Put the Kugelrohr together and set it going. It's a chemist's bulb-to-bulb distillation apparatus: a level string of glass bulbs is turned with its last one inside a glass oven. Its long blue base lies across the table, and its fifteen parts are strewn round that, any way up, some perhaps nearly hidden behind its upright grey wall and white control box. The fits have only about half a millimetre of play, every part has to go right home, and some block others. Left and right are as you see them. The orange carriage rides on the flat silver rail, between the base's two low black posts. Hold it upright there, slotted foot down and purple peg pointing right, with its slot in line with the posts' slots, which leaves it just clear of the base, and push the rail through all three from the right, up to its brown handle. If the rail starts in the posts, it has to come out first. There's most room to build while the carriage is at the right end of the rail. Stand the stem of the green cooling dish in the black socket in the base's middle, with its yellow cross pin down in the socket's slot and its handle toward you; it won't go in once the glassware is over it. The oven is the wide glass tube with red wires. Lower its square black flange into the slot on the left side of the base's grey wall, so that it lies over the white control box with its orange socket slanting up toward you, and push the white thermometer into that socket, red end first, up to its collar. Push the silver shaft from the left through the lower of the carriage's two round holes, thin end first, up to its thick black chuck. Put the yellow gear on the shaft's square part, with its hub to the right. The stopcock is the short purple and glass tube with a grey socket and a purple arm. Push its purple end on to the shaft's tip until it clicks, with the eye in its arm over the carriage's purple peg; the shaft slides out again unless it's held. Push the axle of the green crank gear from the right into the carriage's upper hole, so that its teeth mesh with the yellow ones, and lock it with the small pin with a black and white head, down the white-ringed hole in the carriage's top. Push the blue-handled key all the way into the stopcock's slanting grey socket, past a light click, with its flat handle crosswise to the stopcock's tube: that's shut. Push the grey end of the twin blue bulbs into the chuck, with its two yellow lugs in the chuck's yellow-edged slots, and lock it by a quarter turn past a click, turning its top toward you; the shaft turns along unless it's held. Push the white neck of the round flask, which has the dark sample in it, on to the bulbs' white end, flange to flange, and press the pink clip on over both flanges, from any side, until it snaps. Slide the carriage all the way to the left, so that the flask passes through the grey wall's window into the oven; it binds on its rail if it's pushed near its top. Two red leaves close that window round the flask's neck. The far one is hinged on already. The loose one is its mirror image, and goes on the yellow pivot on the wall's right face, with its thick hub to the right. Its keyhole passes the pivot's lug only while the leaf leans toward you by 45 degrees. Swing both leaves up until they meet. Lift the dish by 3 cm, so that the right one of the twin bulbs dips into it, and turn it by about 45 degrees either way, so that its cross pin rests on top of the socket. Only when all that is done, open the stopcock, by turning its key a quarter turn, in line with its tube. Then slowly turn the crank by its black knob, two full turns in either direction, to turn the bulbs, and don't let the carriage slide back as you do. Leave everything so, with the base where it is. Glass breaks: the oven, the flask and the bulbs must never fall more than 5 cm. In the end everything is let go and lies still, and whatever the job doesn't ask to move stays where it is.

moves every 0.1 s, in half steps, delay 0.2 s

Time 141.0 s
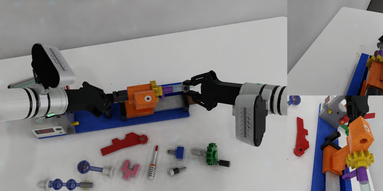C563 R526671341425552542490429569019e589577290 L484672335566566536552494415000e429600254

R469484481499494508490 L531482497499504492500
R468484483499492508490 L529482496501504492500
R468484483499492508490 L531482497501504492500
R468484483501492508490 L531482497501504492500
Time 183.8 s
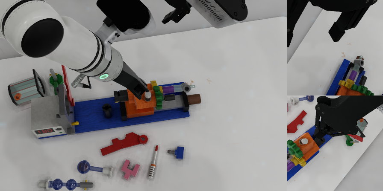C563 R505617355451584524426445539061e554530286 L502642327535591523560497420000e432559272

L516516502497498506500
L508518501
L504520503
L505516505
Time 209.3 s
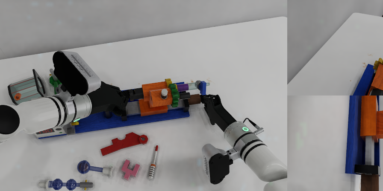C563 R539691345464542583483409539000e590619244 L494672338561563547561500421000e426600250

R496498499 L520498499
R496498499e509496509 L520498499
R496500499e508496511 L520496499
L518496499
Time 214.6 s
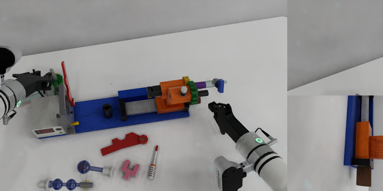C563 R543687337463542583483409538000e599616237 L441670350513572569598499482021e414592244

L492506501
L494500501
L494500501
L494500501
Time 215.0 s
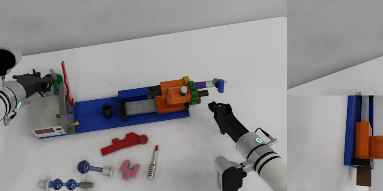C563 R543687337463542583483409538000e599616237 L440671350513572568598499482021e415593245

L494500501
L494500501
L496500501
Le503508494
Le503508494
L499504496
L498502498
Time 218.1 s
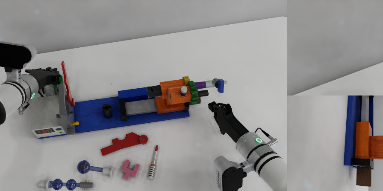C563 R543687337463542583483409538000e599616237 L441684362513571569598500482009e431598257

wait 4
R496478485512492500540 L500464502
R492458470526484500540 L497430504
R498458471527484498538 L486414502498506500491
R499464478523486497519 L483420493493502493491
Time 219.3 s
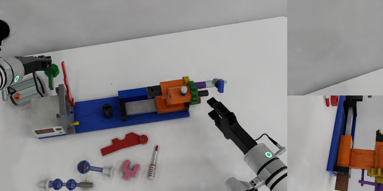C563 R541676330451524584479403515047e605614239 L442665359520574564598489482009e418585256

R490462472522486501500 L492428476485498477491
R487454466526482500500 L492412470480496471491
R482446463526478500500 L497414467483494469491
R478442462526478500500 L508426463485494469491
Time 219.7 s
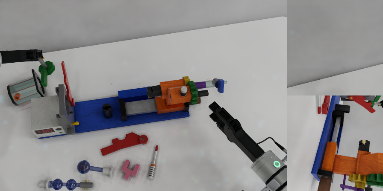C563 R540670325444513582478402500047e605613239 L441654355530577557595474485009e414579254

R473442465522480501500 L519456456487492470491
R469446467518480503500 L521474459490490472491
R472452473514482502500 L520488461493494479491
R470454475514482502500 L522490463495492481491
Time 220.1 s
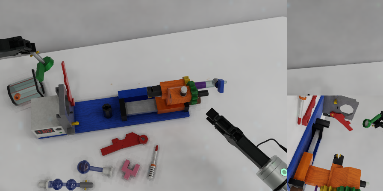C563 R535657317431497572481405477047e607611241 L444638346546573550586449495009e410573251

R466446470516482502500e512492500 L529494460495490477491
R466448472514482502500e510492498 L526498462495492479491
R468452471512482502500 L527498460493490479491
R466450470514482502500 L531494458494490477491
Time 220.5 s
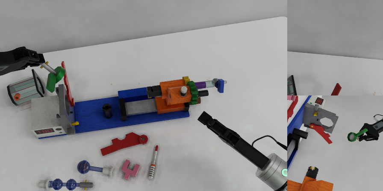C563 R528646311422488562486407465047e610609242 L450637338555567550577436502009e406576243

R466450472514482504500 L528496462495490479491
R480472485508490503500 L531496456496488475491
R495492495 L540494450494488471491
L526502462493492479491
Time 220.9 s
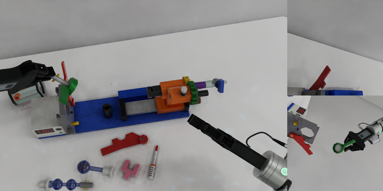C563 R522637306416482551492411456047e612607244 L457635330562560551565425509009e403579234

L531500468497492477491
L546496465501490468491
L535504469499494478491
L536504479503494478491
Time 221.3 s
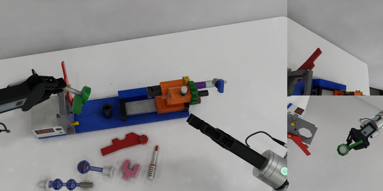C563 R522637306416482550493411455047e612607245 L465635322568549554550415515009e403585225

L552500480511492469491
L567508472510492463491
L566506480512492463491
L538500492508494477491
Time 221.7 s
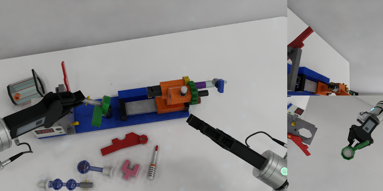C563 R522637306416482550493411455047e612607245 L474636317574533558533406512009e409596216

L534502491503494478491
L535502493510496477491
L540504488508496475491
L523500495502496484491
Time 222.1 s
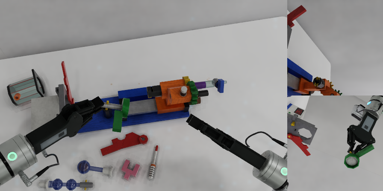C563 R522637306416481550493411455047e612607245 L483636314576516563517402505009e419608210

L519500497502498488491
L519500497506498489491
L521500495504498488491
L517500497502498490491
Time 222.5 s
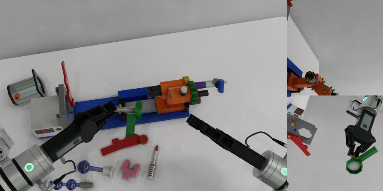C563 R522637306416481550493411455047e612607245 L488637313576506564506400502009e427614208

L513500496504498490491
L513500496504498490491
L512500498504498490491
L510500498503498492491
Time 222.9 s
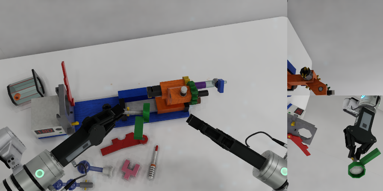C563 R522637306416481550493411455047e612607245 L492637312576499565500400499009e432617208

L506500499
hold
hold
hold
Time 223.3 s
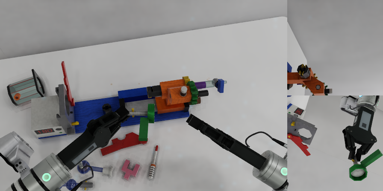C563 R522637306416481550493411455047e612607245 L494637311575495566496400497009e435618208

R470504499
R446506498
R439504499498498502500
R459504502
R469500507
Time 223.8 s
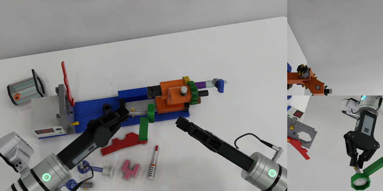C563 R515637305415482550493411455047e609609245 L493637311575495566495400497009e435618208

R472500512
R474498512
R478496511
R482498509
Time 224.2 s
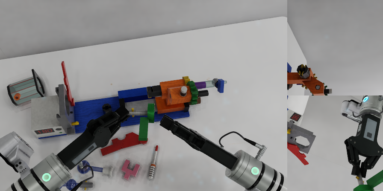C563 R509638306415482550493411455047e606611246 L493637311575495566495400497009e435618208

R485498508
R487500508
R488498510
R486498510
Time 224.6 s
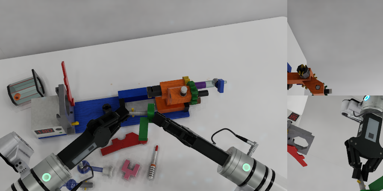C563 R505637307415481550493411455047e604612247 L493637311575495566495400497009e435618208

R491500507500500500460
R495500503500500500460
R500502502500500500465
R500502502500500500465
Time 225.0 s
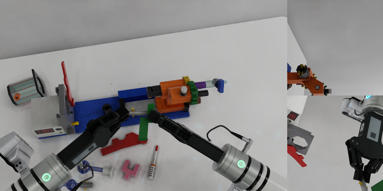C563 R504636309415481550493411455036e603612248 L493637311575494566495400497009e435618208

R500500502500500500465
hold
hold
hold
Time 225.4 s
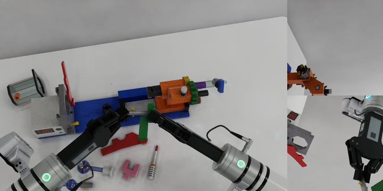C563 R503637309415481550493411455036e603612248 L493637311575495566495400497009e435618207

hold
L500500500500500500514
L500500500500500500513
L488502488500500500510
L477502478
L478502484
L482502487
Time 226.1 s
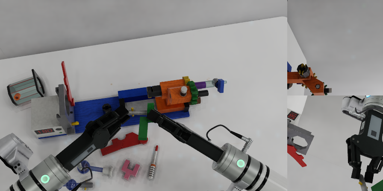C563 R503636309415481550493411455036e603612248 L493637310575494566495400497020e435618207

L482500485
L482500487
L485500490
L485500490
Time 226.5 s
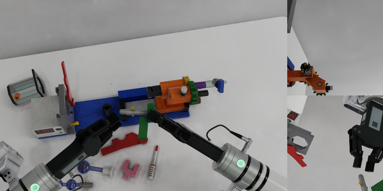C563 R503636309415481550493411455036e603612248 L489638307575495566495400497020e434617205

L485500490
L487500490
L489500490
L493498495
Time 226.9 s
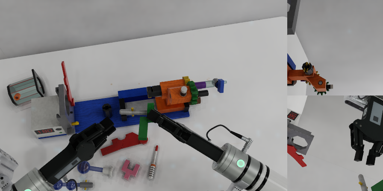C563 R503636309415481550493411455036e603612248 L486638305575495566495400497020e433616203

L496498499
hold
hold
hold
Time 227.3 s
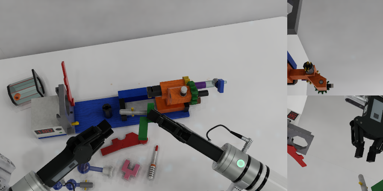C563 R503636309415481550493411455036e603612249 L485638304575495566495400497020e433616203

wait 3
R491512509502496486490
R479522515507492471490
R479522521510490465490
R479522519508490465490
R481522519508490465490
R479520519507490467490
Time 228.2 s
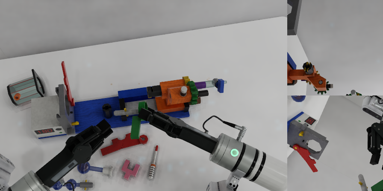C563 R500641312411497545479415451036e606608254 L485638304575495566495400497020e433616203

R480522521510490465490
R479522521510488465490
R479522521510490465490
R479520521507490467490
